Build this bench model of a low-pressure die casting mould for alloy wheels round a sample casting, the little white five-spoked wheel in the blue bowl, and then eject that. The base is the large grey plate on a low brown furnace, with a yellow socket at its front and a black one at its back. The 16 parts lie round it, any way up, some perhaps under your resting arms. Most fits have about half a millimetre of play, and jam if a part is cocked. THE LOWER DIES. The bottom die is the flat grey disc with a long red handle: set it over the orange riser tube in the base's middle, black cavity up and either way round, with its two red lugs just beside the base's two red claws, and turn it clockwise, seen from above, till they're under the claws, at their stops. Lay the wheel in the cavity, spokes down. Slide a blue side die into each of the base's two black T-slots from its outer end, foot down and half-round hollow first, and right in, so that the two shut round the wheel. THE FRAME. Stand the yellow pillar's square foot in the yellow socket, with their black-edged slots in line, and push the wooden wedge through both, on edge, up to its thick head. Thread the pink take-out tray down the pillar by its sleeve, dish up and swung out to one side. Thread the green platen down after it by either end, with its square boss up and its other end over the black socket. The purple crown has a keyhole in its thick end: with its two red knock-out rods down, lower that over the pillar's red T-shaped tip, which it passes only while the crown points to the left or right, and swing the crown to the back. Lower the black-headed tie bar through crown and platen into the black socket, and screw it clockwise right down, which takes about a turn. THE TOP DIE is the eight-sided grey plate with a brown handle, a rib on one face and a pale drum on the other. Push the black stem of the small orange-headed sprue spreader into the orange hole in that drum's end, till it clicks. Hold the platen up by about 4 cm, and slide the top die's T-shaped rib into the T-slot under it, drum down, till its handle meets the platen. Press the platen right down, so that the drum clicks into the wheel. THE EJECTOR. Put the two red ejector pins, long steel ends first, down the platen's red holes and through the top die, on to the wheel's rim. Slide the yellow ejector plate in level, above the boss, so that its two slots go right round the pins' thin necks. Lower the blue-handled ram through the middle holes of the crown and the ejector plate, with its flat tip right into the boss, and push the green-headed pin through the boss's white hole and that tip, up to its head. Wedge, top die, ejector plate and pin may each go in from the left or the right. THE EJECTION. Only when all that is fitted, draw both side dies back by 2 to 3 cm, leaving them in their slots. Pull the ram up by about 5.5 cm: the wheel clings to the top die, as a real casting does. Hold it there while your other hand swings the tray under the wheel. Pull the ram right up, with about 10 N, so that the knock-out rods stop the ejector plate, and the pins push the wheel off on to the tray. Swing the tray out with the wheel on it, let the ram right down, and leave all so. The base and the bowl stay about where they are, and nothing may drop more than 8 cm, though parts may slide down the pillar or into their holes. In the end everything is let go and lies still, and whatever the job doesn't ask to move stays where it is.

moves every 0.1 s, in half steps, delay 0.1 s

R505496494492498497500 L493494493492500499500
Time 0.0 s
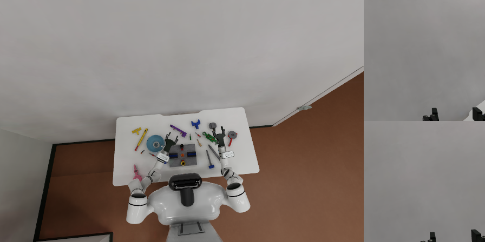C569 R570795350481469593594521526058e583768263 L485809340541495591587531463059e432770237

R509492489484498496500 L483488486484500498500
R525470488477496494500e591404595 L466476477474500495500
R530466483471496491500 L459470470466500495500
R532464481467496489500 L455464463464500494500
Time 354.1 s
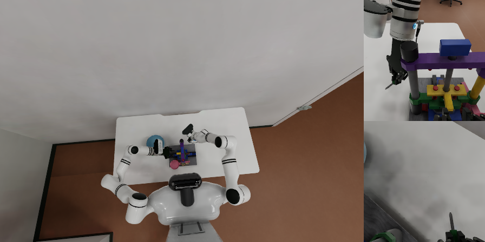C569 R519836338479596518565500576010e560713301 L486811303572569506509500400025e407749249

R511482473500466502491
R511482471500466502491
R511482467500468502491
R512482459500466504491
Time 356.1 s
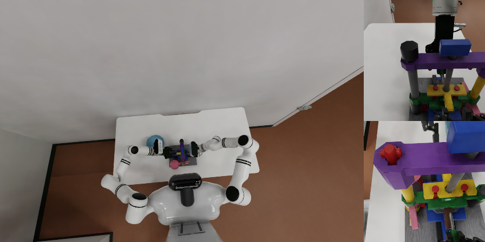C569 R520825305462592496492501600010e586708299 L486811303572569506509500400025e407749249

hold
hold
hold
R492500501500498504491
R484502500499498510491
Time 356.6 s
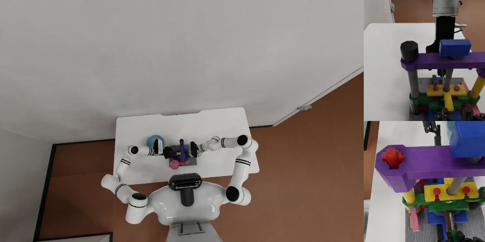C569 R519825306460592496490500600010e586709299 L486811303572569506509500400025e407749249

R490504497497502508491
R494504495
R488502497
R486502499
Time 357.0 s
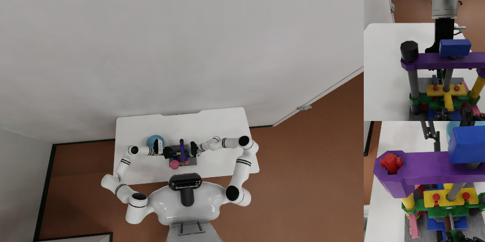C569 R517825306457590495491501600010e588711299 L486811303572569506509500400025e407749249

R486502499
R486500499
R488500499e496506502
R494500499e502506500
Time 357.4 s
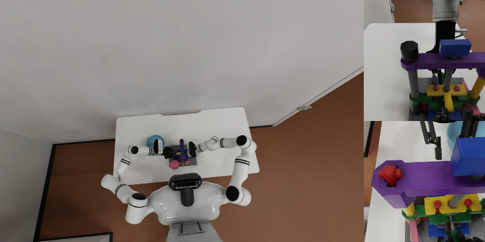C569 R514825305458590495491501600010e585711300 L486811303572569506509500400025e407749249

hold
hold
hold
R490500499
R482500498
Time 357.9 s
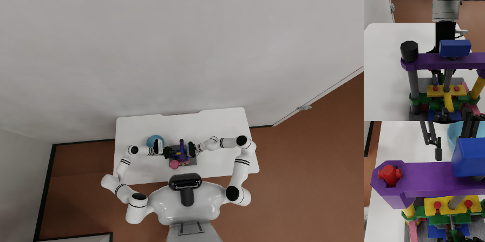C569 R513826305458590495491501600010e585712300 L486811303572569506509500400025e407749249

R486500501
R488500501
R486500501
R486500499
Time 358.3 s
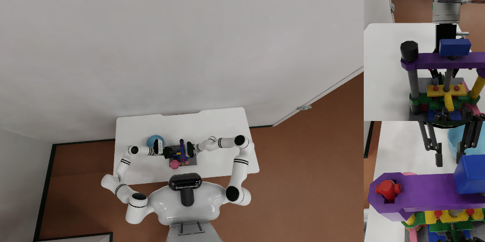C569 R510826305457590495491501600010e583712300 L486811303572569506509500400026e407749249

R486500501
R486500501e494506501
R490500499e498506500
hold
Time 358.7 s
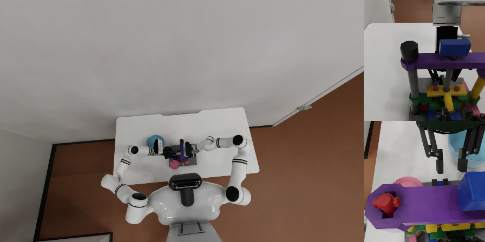C569 R508826305458591495491501600010e581713301 L486811303572569506509500400026e407749249

hold
hold
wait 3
R496500500500500502515
R496500500500500502515
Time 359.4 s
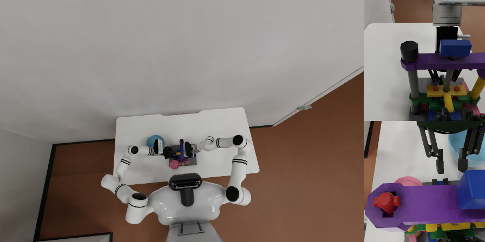C569 R508826305457590495491501600012e581713301 L486811303572569506509500400026e407749249

R498500500500500502511
hold
hold
hold
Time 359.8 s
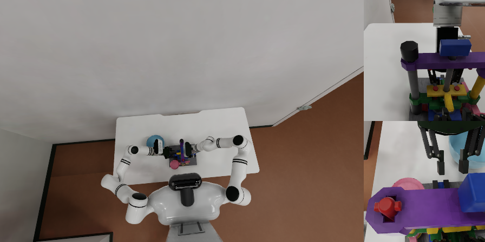C569 R508826305457590495491501600023e582713300 L486811303572569506509500400026e407749249

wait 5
R510480503 L494520499
R520460504 L490538499
R524456504 L484558496498500502500
R526460505500500504500 L482568496
R518474502e533490489 L486550497498498502500
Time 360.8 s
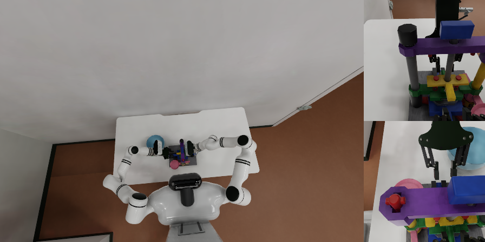C569 R511818305456590495490501600023e587710299 L484819303572570506508501400026e409752248

R522502500497502510500 L490536497498498502505
R518514498498500520500 L492534499500500502505
R534532497495506528500 L494524497
R537540496493506535500 L500508498
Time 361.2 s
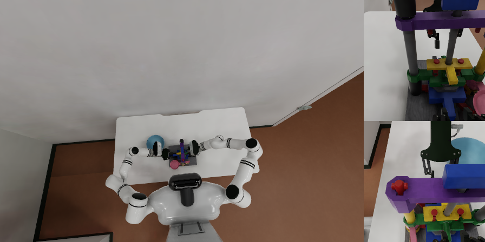C569 R514817307445584495488498599023e598716293 L481827303571571506508500400029e411754248

R539546490489506535505
R530542483487506533505
R514528483489504525500
R508522483490504521500
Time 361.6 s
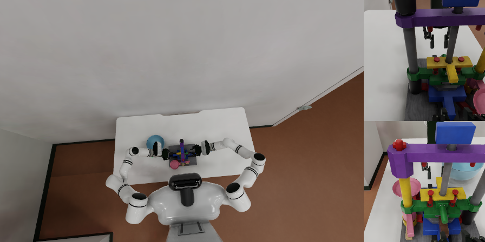C569 R522825307426567494490499600028e610739278 L481827303570571506509500400030e411754248

R507516491494502520500
R507516491494502516500
R501510492497500514500
R501508494497500514500
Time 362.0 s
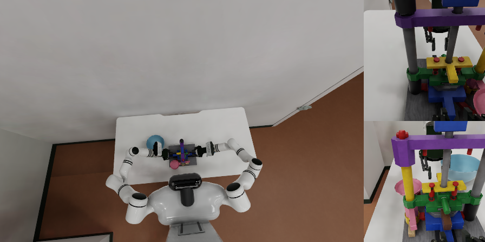C569 R524828307419559493491499600028e607748273 L482827302571571506509500400030e411754248

R501508494497500514500
R501508494497500512500
R499508494497500512500
R496504496499498508500
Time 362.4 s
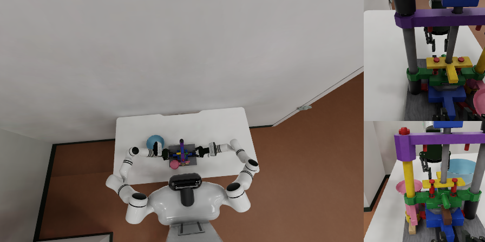C569 R526831307415552493492499600028e603752272 L482827302570571506509500400030e411754248

R490500495
R492496499
R494498497
R496498498
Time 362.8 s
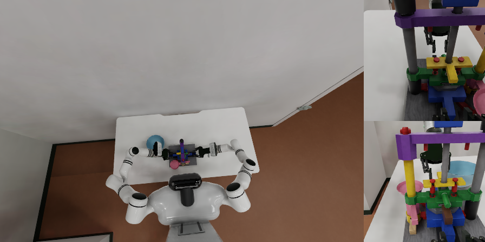C569 R525831306414551493491499600028e601753273 L482827302571571506509500400030e411754248

R496498498
R496498498
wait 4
R486510499 L508516501
R474516497 L516528504
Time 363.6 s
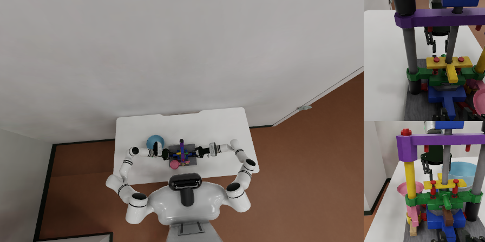C569 R524831306414550493491500600028e601754273 L482828303571571506509500400030e412755248

R476514496 L516522502
R482512498 L516516504
R484512498 L514516503
R482510498 L512514503
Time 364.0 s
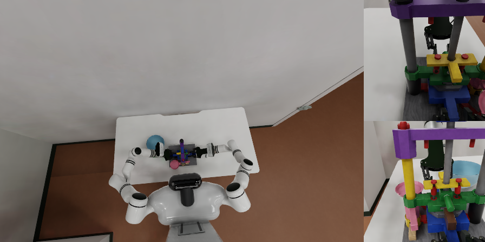C569 R520833306414550492491500600028e598756273 L485833303571571506509500400030e414757249

R488508499 L510510503
R490508499 L510510503
R490508499 L510510503
R488508499 L510510503
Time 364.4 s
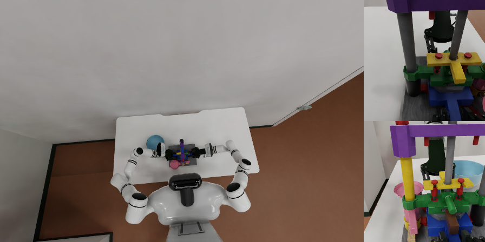C569 R517835306414550492491500600028e596757274 L487835303571571506509500400030e416758250

R488508499 L510510503
R494506499 L506504503
R498502500
hold
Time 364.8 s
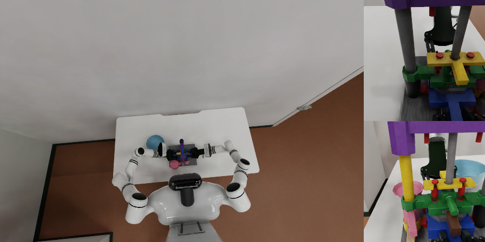C569 R516836306414550492491500600028e594757274 L489836303571571506509500400030e417759250

hold
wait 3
R502500500498500500472 L498500500500498500470
R502500500498500500472 L498502500500498500470
R500500500500500500483 L498502500500500500482
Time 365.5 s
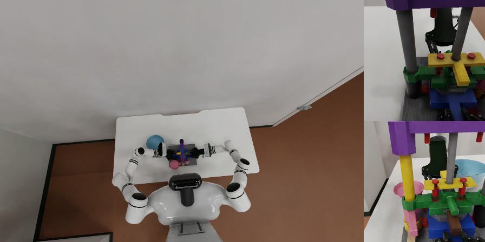C569 R516836305414550492491500600018e594757274 L489836303571571506509500400018e417758250

R498500500500502500483 L500502498500500500482
R500500500500502500483 L500502500500500500482
hold
hold
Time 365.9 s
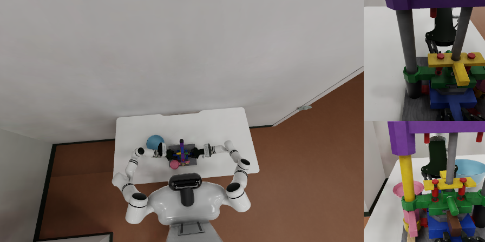C569 R516836305414550492491500600018e595757274 L489836303571570506509500400018e417758250

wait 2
R508500501 L490502499
R516500502 L482502498
R514500501 L484502498
R514500501 L484502498
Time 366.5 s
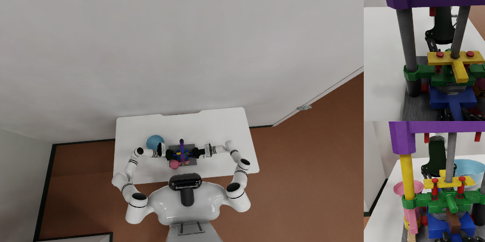C569 R518836305414550493491500600018e595757274 L487836303571570506509500400018e417758250

R516500502 L482502498
R518500502 L480502498
R516500502 L480502498
R516500502 L480502498
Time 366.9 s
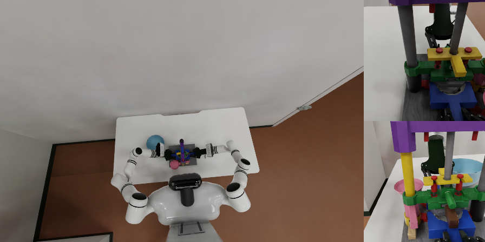C569 R520836306414550493491500600018e595757274 L484836303571570506509500400018e416758249

R516500502 L482502498
R510500501 L488502499
R506500501 L494502499
L496502500
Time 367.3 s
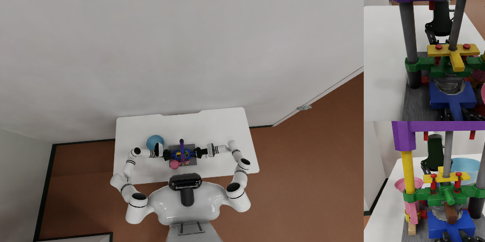C569 R522836306414550493491500600018e595757274 L483836303571570506509500400018e416758249

L496502500
L496502500
L496502500
L496502500
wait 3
R500500500500500500514 L498502498500500500514
R500500500500500500513 L498502498500500500513
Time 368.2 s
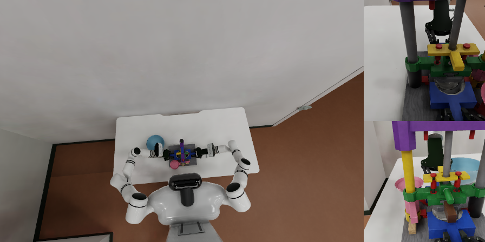C569 R522836306414550493491500600019e595757274 L482836303571570506509500400019e415758249

R500500500500500500511 L500500500500500500511
L508492503
L508494503
L506496503
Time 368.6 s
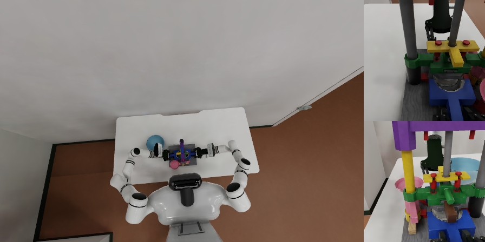C569 R522836306414550493491500600030e595757274 L481837302570571506509500400030e415758249

L504496500
hold
hold
hold
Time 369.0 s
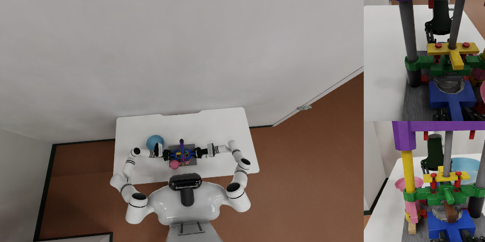C569 R522836306414550493491500600030e596756274 L482836303571570506509500400030e414757249

hold
R516490502 L484486498
R532480503 L470472497
R544474504 L462460498
R544470502502500498500 L464454498
R523472494507502495500 L490442501501500494505
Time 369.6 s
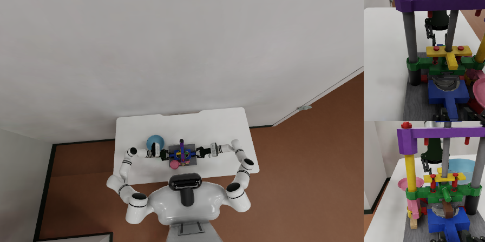C569 R529831306414551492491499600030e602753272 L476829302571570506509500400030e411754247

R505478486511504489500 L514434503501500490505
R505492488509502491500 L514458501501500494500
R503492488511502489500 L514460503503500494507
R488486481513504487500 L522446502501500492507
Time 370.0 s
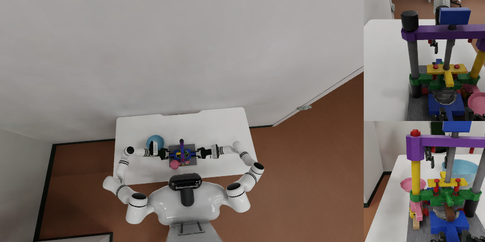C569 R529827304417556497492494599030e611748267 L479819302574566507509499400035e408752246

R486480475515504485500 L530432505501500488505e500502498
R499492488511502489500 L518460504503502494500e504506498
R497494488511502489500 L520460502503502492507
R490494481514504485500 L526446503501500490506
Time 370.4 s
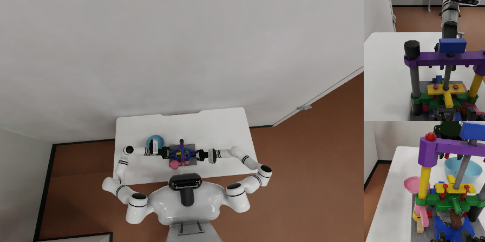C569 R527825300422563504493486599030e618742263 L483809303578562507509499400041e408752246

R487488473518500484500 L532432505501500488500
R495490491513500489500 L518460504501502494500
R494492495513500491500 L516462504503502494507
R491498487513502487500e474430582 L520456504501500494507
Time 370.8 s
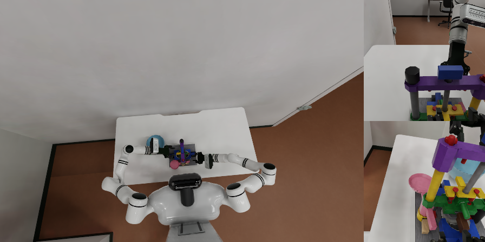C569 R525824296428569510493478597030e620733267 L488799303582556507509499400047e407751247

R487492485515498487500 L522452504501500492500
R491486507515500489500 L518460504503500494500
R489488507511500495500e439458570 L510476503
R486496495509500493500e434476562 L508480505502502496500e508506503
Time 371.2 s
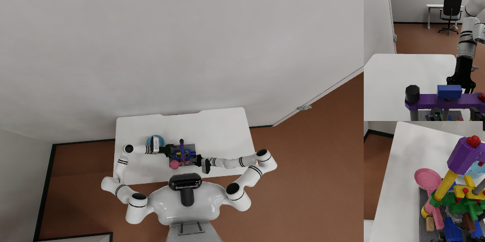C569 R524824293435574517492472596030e610721284 L492790304585552507509498400052e407750248

R479494488513496491500 L508480505e508508505
R483498484507502493500 L510482503
R489502485507502493500 L508484501502500498500
R491502485505500492500 L506484503
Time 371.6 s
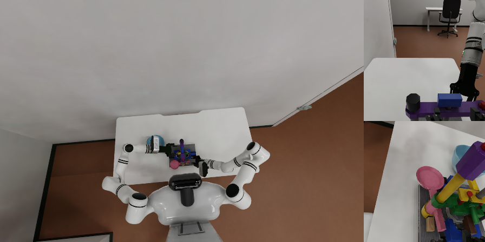C569 R522823291440577522489465593030e601719292 L494787304586551506509498400052e408751248

R490502483505500492500 L504490502
R490504483507500493500 L502496502
R492504483503500494500
R495502489
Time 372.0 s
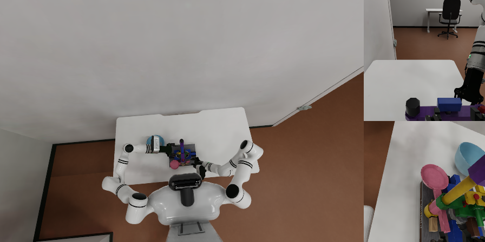C569 R521824288444579526487461591030e594722295 L494786304586551507509499400052e408751248

R499500494
R501502494
R498502496
hold
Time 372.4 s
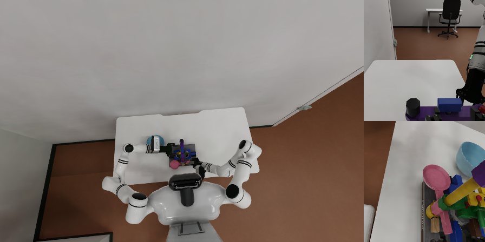C569 R521824288444579526487461591030e593723296 L494786304586551507509499400052e408751248

hold
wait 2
R491514505500502502500 L514508501
R483526508498504502500 L526516501500502498500
R484522502 L526514497
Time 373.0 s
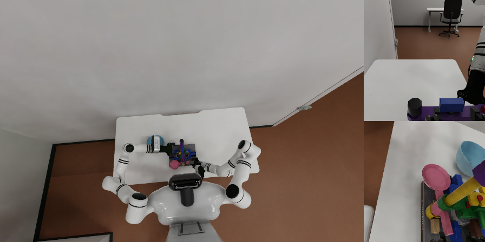C569 R520826289444579526488461591030e592724296 L496787305586551507509499400052e408751249

R486518499 L522512500
R488516503 L520512500
R488514503 L520510498500502500500
R492512501 L514508497
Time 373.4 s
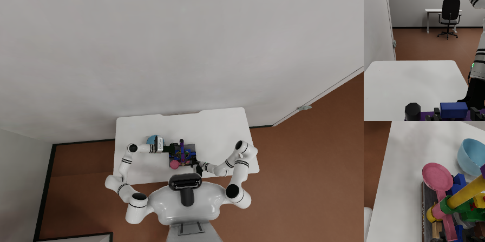C569 R517830290444579526489462592030e589728296 L500789305586550507508500400052e411753250

R492510501 L514508499
R492510501 L514510499
R492512501 L514508499
R494510503 L514508499
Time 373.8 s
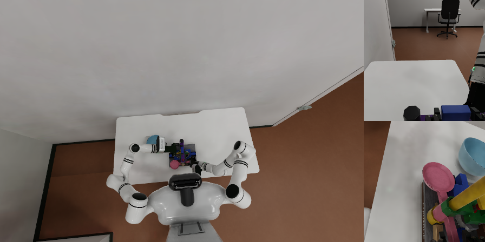C569 R515832290444579526488462592030e588729296 L503791305586550506507500400052e412754251

R496506502 L508506499
L504504496
hold
hold
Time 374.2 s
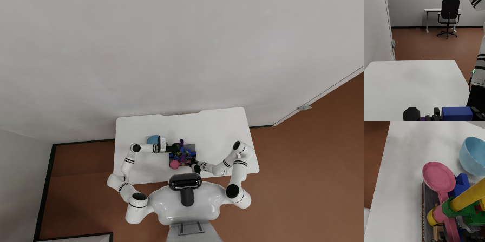C569 R515833290444579526488462592030e587730296 L504791305586550506507500400052e413754251

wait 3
L500502500500500500460
L500500500500500500460
L500500500500500500460
L500500500500500500460
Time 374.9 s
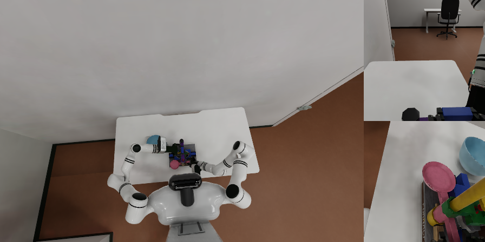C569 R514833290444579526488462592030e587730296 L504791305586550506507500400044e413755251

L500500500500500500460
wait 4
L500494500
L500488500
L500482500
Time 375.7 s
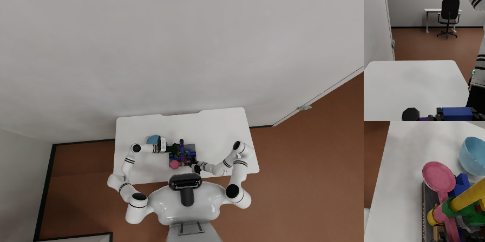C569 R514833290444579526488462592030e587730296 L504791305586550506508499400044e413754251

L500480500
L500472500
L502466500
L502462498
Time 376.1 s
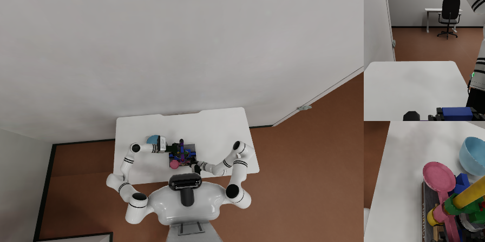C569 R514833290444579526488462592030e587730296 L504787305586551506508499400044e412753252

L502464498
L502464498
L502462498
L502464498
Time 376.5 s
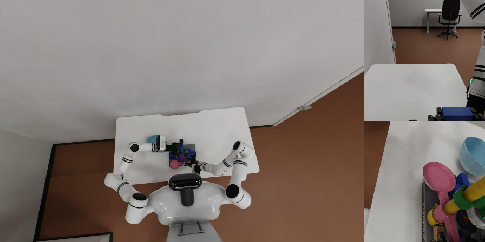C569 R514833290444579526488462592030e587730296 L503781305586551507508499400044e410750253

L502466498
L502478498
L502488498
L502492498
